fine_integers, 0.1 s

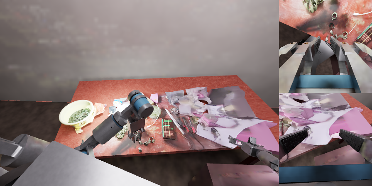R 626 -403 104, 74 1 -68, 2 -100 1, 92. L 404 169 122, 2 0 -100, 76 -65 1, 32. Base. Head 21 43. Camera 47 20 855, 69 25 -68, 35 -94 0
62552,-40255,10401,28734,334,12603,9194,40372,16881,12197,28499,13017,214,3202,0,0,0,3591,7491

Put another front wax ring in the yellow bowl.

62555,-40251,10401,28745,338,12592,9194,39822,14752,9546,28589,12981,210,3312,-9,11,0,3591,7491
